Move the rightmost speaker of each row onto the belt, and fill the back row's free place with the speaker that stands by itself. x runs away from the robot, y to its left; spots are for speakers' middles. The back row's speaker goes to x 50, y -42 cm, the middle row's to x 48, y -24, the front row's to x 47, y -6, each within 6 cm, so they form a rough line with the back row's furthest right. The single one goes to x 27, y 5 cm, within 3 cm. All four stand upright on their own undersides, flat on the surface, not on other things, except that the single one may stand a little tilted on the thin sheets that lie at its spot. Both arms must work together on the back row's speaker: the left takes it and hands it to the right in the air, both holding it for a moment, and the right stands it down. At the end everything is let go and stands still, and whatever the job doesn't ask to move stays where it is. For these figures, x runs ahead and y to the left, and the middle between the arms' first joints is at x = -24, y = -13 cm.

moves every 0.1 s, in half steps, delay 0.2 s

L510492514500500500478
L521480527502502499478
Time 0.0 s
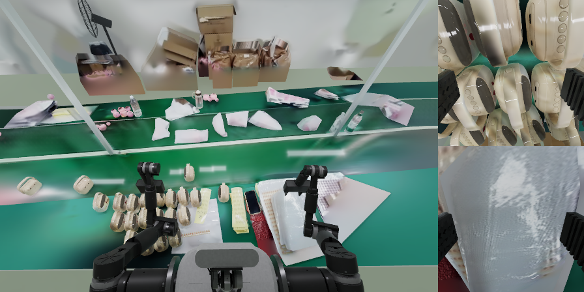C551 R611785382502600501600498497080e620775324 L394777378500600492600500496081e407770332

L541468544504520499491
L556462554506538498500
L558470541511560497500
L555482523515576495500
L550488514515580493500
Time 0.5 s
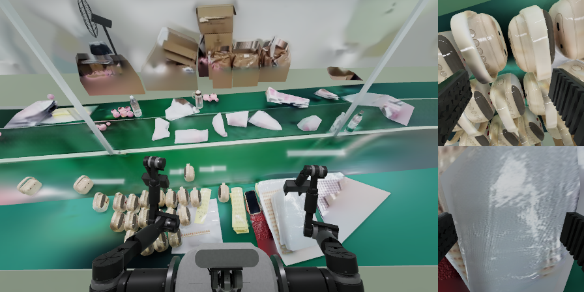C551 R611785382502600501600498497080e620775324 L405771388500600496596499471061e408765336

L547490511513582494500e459502504
L547490511510580493500e456498507
L543492512510580491500
L547494511507580488500
L547494511507580488500
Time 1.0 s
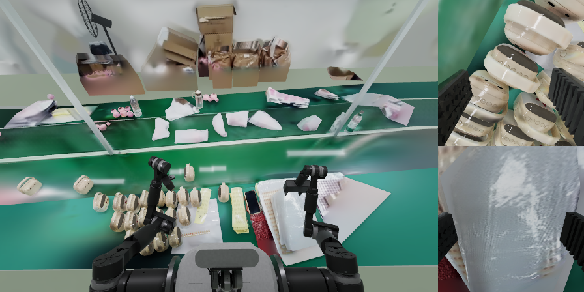C551 R611785382502600501600498497080e620775324 L418770392510599504549498413061e402765338

L547498511504580486500
L545500511500580487500
L545502511498580488500
L547504511498580488500
L547508509495580489500
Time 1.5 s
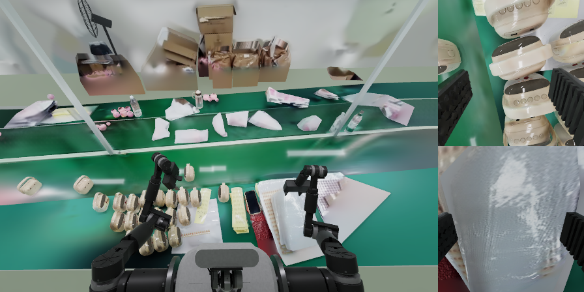C551 R611785382502600501600498497080e620775324 L432771395523597493475499403061e396759342

L545508509493580490500
L545510511491578490500
L547512511489578493500
L545510511490574495500
L541508511491568497500
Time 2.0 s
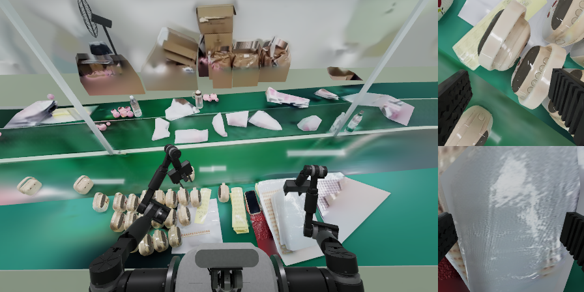C551 R611785382502600501600498497080e620775324 L444776397519593469415500447061e398747350

L531502507491550498500
L522498504494532500500
L511496503498516499500
L504496501
L502496499
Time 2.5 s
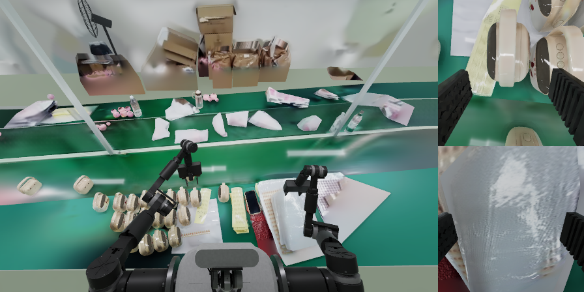C551 R611785382502600501600498497080e620775324 L451778399507590458401500483061e406734356

L502496499
L502496499
L502496499
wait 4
L502516493
L504534486
L507558475
L509574468
L506562471
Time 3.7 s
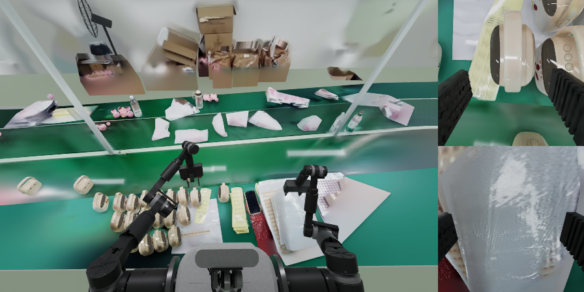C551 R611785382502600501600498497080e620775324 L453783396507590458401501485061e406737355

L502542479
L501520489500500500460e487510498
L501506496500500500460e488498502
L496502501501500502460
L498500501501500502474
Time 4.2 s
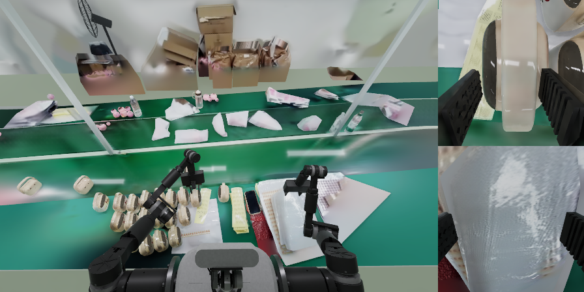C551 R611785382502600501600498497080e620775324 L453793392507590457401501485026e405745352

L500500500500500500482
L500500500500500500482
L500500500500500500482
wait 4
R485492505496508501478 L501484502
R469484509494516500478 L503466503
R435466522489530503491 L511432507
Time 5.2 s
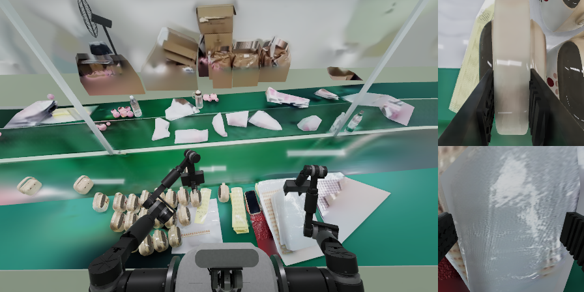C551 R611784382502600500600498494067e617773326 L453792392506590458401500485020e405743352

R413452529485542505500 L516406510500496500490
R392440537481546508500 L532388515502484499490
R384438537480550510500 L546382520502476499490
R380436538483552513500 L566398524502462499490
R379436536484552515500 L581418526502448499490
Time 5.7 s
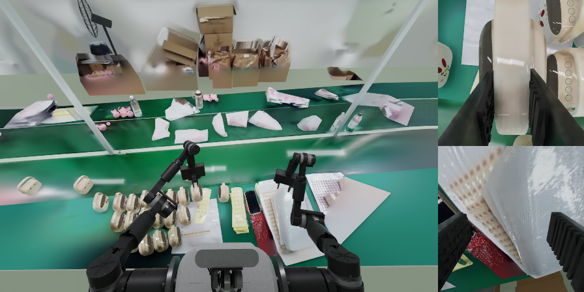C551 R590774389496599485589497455059e600763338 L458769395510590459403499474020e408734356

R425460523491528511500e432454523 L550456514501470498490e514472506
R473484506500502506500e469482507 L516486504501494498490e497486505
Re481496499 L496500501e494496502
R450474515492524509500 L537494512500470500490
R450474515492524507500e445464510 L537494512500470500490e512500498
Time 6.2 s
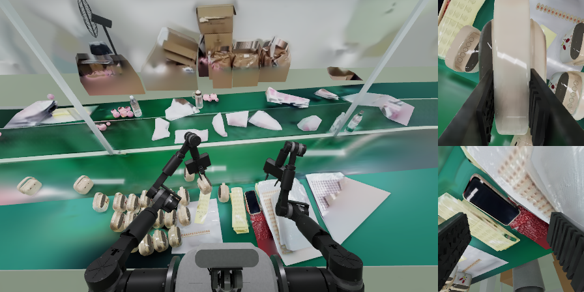C551 R575765394485597480577499436059e580751345 L469758398520591463412500452020e414726358

R427460520493528511500 L553492511499464498490
R402450530490548516500 L575494521500440500490
R381436534490552522500 L590496521499434498490
R381436534491552526500 L590498521499434498490e517518493
R381436534493552525500e434450491 L590498521501434498490e513512494
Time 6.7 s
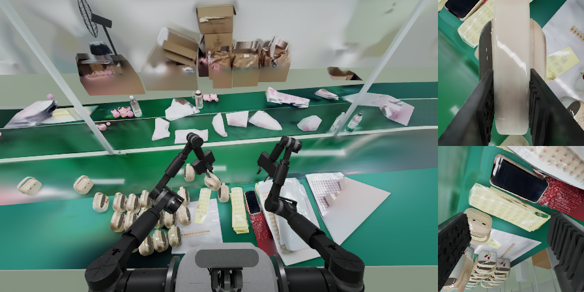C551 R555755401466592482546499411059e564740346 L485757403535591476445499416020e418728356

R388440532496548522500e447468485 L577498521502440501490
R402446530499544519500 L572500516500448500490
R426460518499532517500 L555500509499464498490
R453476512501520510500e500514494 L537498505500476500490e494488506
R479490506501510504500e506512498 L518498503500488500490e483484512
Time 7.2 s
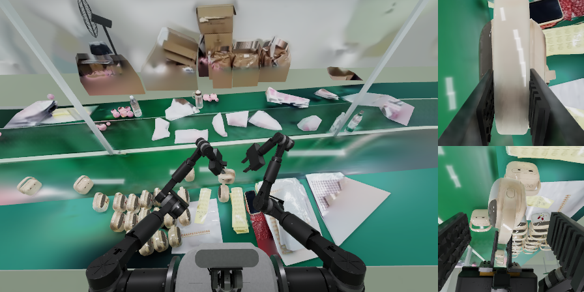C551 R529740409443582498504500400059e550731344 L504756409542590497495499400020e424731354

L497500505
hold
hold
hold
R490520501
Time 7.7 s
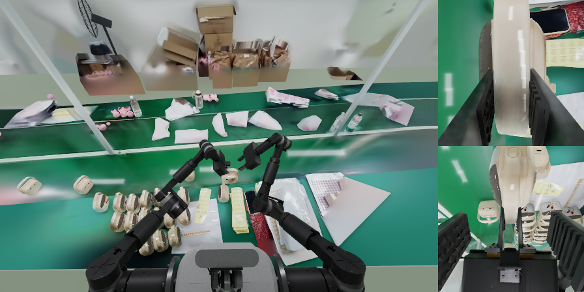C551 R526739409442581501500501400059e550733342 L507757409542591499500499400020e423730355

R479538500
R466564498
R453580497e511560476
R461568497e518552484
R479548498
R491522498498500499460
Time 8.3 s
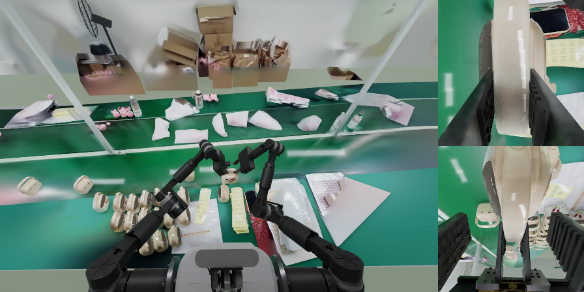C551 R517753410442581501500501400059e550740339 L507757409542591499500499400020e423730355

R497506497498500501460e509506502
R499500498500500500460e509506502
R502502501499500498476
R500500500500500500481
R500500500500500500481
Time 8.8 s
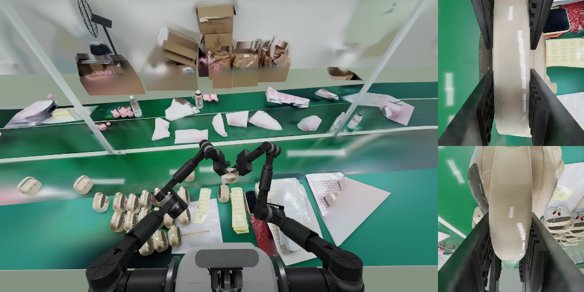C551 R516756410442581501500500400020e552744338 L507757409542591499501499400020e423730355

R500500500500500500481
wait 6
L500500500500500500526
L500500500500500500526
L500500500500500500517
hold
hold
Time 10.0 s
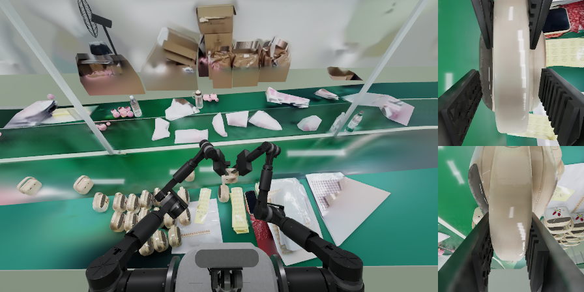C551 R516756410442582501499500400020e552744338 L507757409542591499500499400045e423730355

hold
R515502508500502500490 L487490500500500500514
R530504518500504500490 L474480497500502500514
R560506534500510500490e562514525 L469484495502520506500
R583508548500514500490e581516532 L470492490501536510500e479450519
R613514562501518496490 L483512486502552514500e497438518
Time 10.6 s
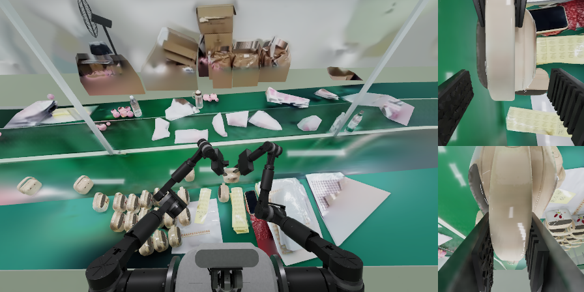C551 R521756413441581502496500400020e557745341 L503754408541591497493500400059e422727356

R618512567501520498490 L490530486508564519500
R618510567500520500490 L498536480508568520500
R618510567500520500490e585488531 L503538476510572520500
R618518567500518500490e583490527 L506538477513572517500
R622528564499518498490 L506540477515572514500
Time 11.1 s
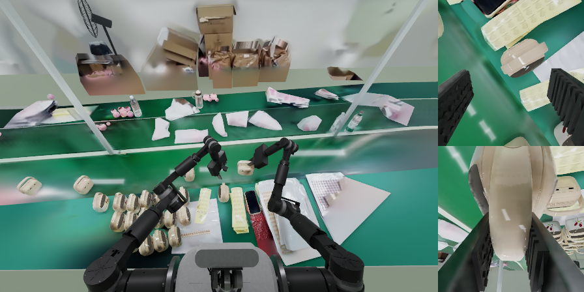C551 R550760429443581512480501402020e576745348 L500761404520597484438500422059e425717358

R607552557500518500490 L503542476516572512500
R595574551500516500490 L503542476517572509500
R564592531498510501490 L502540479517566507500e505552488
R536600516498506501490 L501538481516558506500e500560487
R515580502 L505530482511542501500
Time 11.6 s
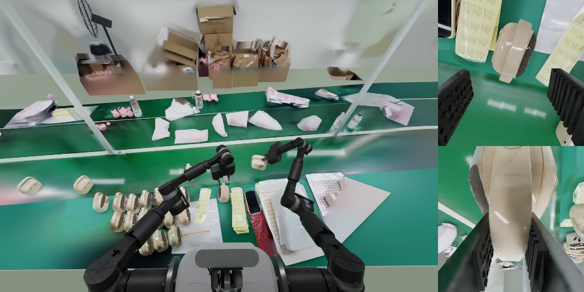C551 R575775444446582521466502406020e591745351 L500771399501600494402500478059e431719356

R505554496 L502520487506528500500
R499528498 L499510496502512501500
R499508498 Le505514494
Le505512494
L503502497
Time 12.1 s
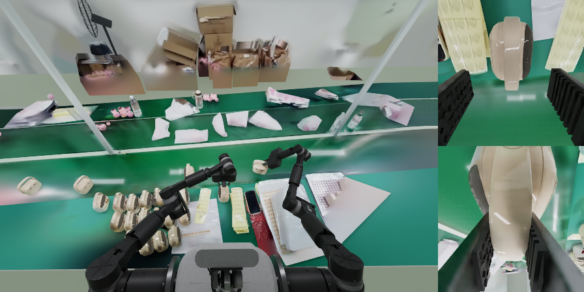C551 R576787444446582520466500406020e593749349 L501775397499600500400499501059e430726355

hold
hold
R500506500 L500520500
R500512500 L502540499
R500516500 L500566500
R500518500 L500584500e504556478
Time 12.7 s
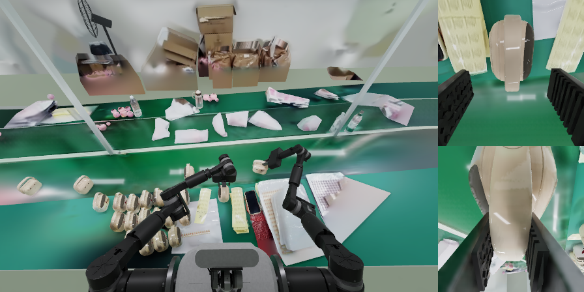C551 R576788444446582520466501406020e593749349 L502778396500600500400500501059e431729353

R500516500 L498570499e506552477
R500516500 L502550493
R500510500500500500539 L501522498499500498460
R499504498500500500539 L499508498500500500460
R499500498500500500528 L500502500500500500460
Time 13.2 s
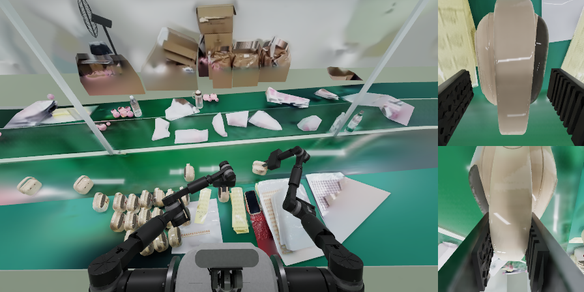C551 R576792444446582520466501406030e593750349 L501793396500600500400500500044e431737350

R500502500500500500508 L500500500500500500476
L498500501500500500482
L498500501500500500482
L500500500500500500482
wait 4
R506492498 L500484500
R509486495 L500466500
R519474492 L476448497500498500490
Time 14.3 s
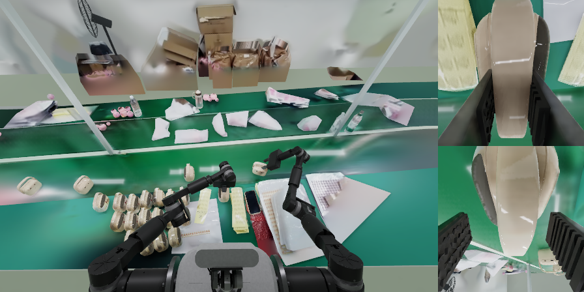C551 R576791444446582520466501406058e594750348 L501793396500600499400500501020e430738351

R524464491 L455434495500494500490
R537454483 L416454492502488499490
R542448475 L388474488502486499490
R547448469 L370494485500484500490
R547452463 L368498486500482500490e403560483
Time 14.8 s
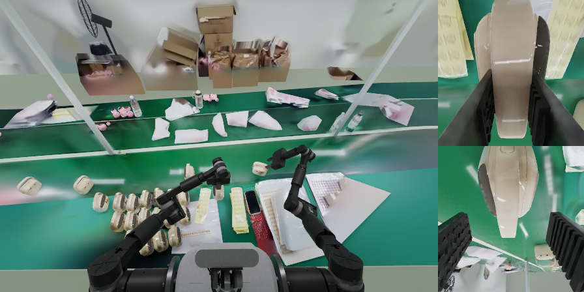C551 R583781440446582520466501406058e596751348 L486780394500600500400500494020e419740352

R540464467 L377506487500486500490e414556478
R533474471 L392512489499488498490
R523482478 L423516494500492500490
R517488487 L447516497
R508494493 L477510499
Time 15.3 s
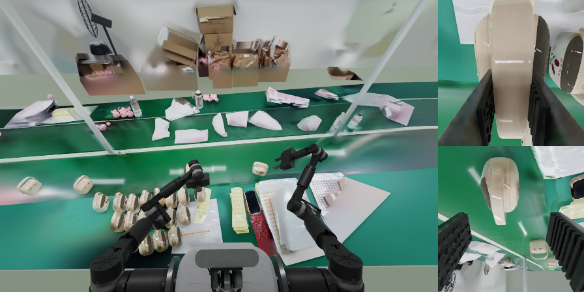C551 R592772432446582520466501406058e600752348 L457782391499600500402499482020e399751349

R503498497 L492504500
hold
hold
hold
L505508503502502499490e481486508
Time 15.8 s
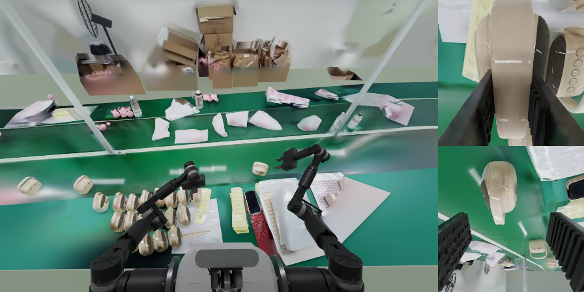C551 R593771431446582520466501406058e600752347 L454783390499600499402499481020e392751348

L507532504e444454521
L492554500e416430527
L473550500499498504490e427438520
L473524502e462470507
L489504503
hold
